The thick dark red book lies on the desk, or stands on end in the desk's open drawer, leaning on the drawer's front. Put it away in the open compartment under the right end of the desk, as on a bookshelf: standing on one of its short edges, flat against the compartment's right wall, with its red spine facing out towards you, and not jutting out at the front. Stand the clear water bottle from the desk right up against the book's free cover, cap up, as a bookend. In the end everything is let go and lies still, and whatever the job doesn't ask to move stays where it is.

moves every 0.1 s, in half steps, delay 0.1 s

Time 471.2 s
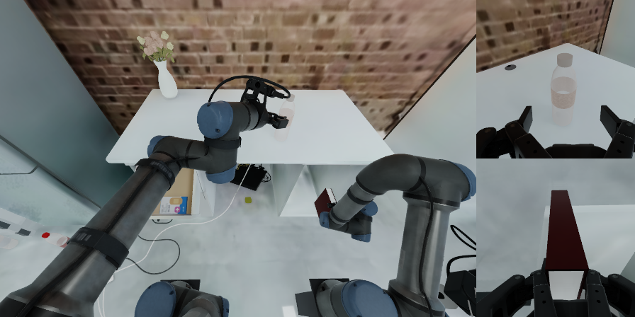C550 R652758370499589545400499500039 L534589377558543569577500436087

R505504502
R504502503
hold
hold
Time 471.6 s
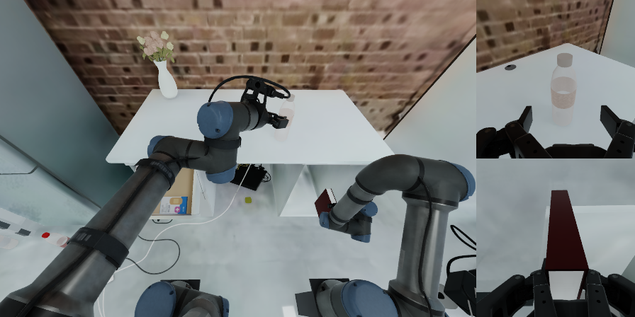C550 R653759370499589545400499500039 L534589377558543569577500436087

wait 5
R500500500500500500514 L516516515
R499500498500500500514 L531530532
R500500500500500500514 L547546548
R500500500500500500510 L553548555
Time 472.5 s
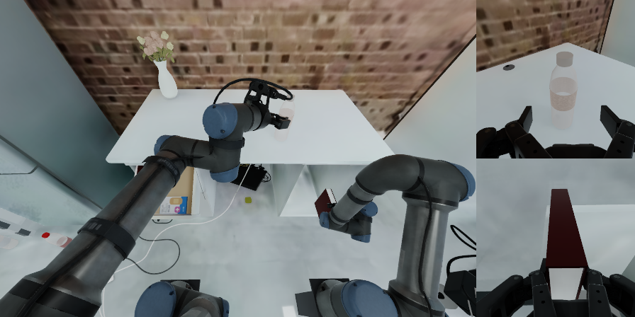C550 R653758370500589545400500500047 L537592380558542569577500436087

R500504471 L551544551
R499506443 L545534547
R498514417499500503500 L538524544
R500520416500500504500 L538520544
